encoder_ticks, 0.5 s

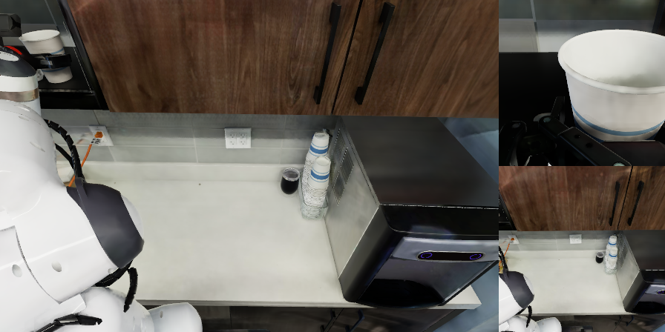R joints 18 -11 16 -105 -68 143 -104, 601 315 709, 96 -5 -26, -5 -100 0, 89. Camera -150 -208 1004, 73 -2 -68, -1 -100 2
2255,1918,2233,851,1277,3670,863,89

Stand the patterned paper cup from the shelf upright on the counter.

2256,1918,2232,860,1289,3666,849,80
